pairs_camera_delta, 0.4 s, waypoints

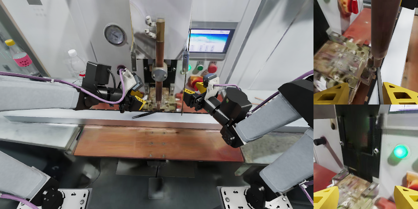R 138 -65 589, -53 -64 56, 85 -39 36, 57. L -60 -22 583, 81 7 58, 36 72 -59, 32. Camera 561, 0 -67 -75

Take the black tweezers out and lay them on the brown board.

R: position x=+44 y=+16 z=+32 rotation rx=-9.5 ry=+15.4 rz=+14.1 grip=-13 | L: position x=-8 y=+39 z=+1 rotation rx=-8.1 ry=-11.5 rz=+6.3 grip=-1
